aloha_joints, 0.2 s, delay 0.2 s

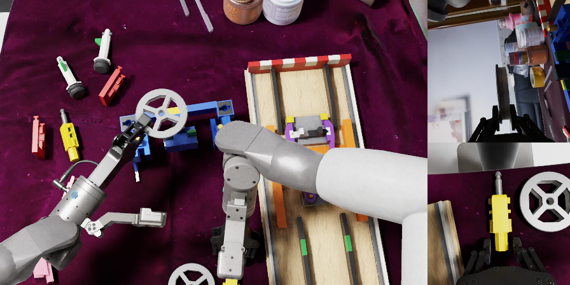R joints 83 7 -128 -71 18 -35 60, 260 -17 21, -50 1 -86, 3 100 0, 33. L joints -47 65 99 -106 25 20 42, 463 151 192, 84 -54 5, 8 3 -100, 15. Camera 126 13 1113, 32 2 -95, 6 -100 0
[-0.828, 1.127, 1.732, -1.847, 0.439, 0.349, 0.731, 0.21, 1.455, 0.118, -2.226, -1.247, 0.316, -0.607, 1.044, 0.46]

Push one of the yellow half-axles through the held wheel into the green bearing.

[-0.828, 1.127, 1.732, -1.847, 0.439, 0.349, 0.731, 0.00, 1.457, 0.120, -2.226, -1.257, 0.306, -0.598, 1.037, 0.00]
